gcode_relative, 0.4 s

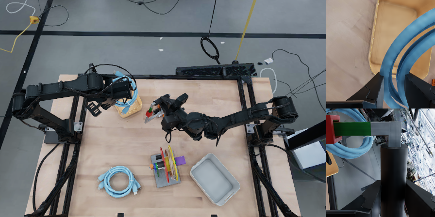R 81 13 281, 71 71 -1, 30 -29 91, 20. L 112 226 219, 38 2 -93, 61 -76 23, 19. Camera -301 6 1029, 42 0 -91, 1 -100 0

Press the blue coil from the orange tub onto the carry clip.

T1 G91 G1 X0.0 Y0.0 Z0.0 A0.0 B0.0 C0.0 S0.0
T2 G91 G1 X-28.9 Y-5.8 Z36.6 A8.1 B-14.0 C-28.6 S4.8
